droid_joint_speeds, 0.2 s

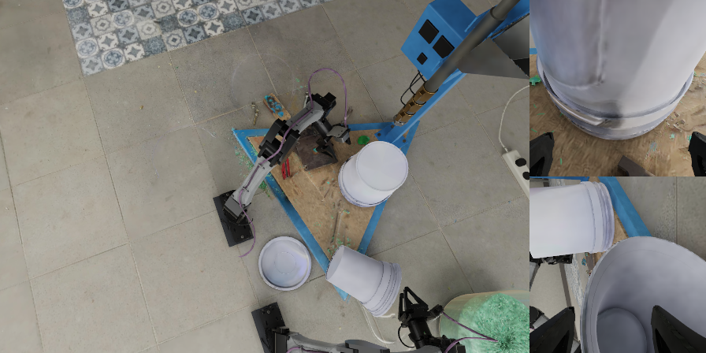R joints -20 134 113 -82 -64 -15, 447 -235 151, 22 88 -43, -9 -42 -90, 50. L joints 29 143 118 -73 64 93, 475 318 100, 38 -82 -43, -88 -46 9, 87. Camera 42 10 1262, 10 26 -96, 94 -35 0

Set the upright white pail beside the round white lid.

[0.04, 0.01, -0.02, 0.06, -0.01, 0.01, 0.45, 0.02, -0.01, -0.03, 0.06, 0.02, -0.01, 0.02]
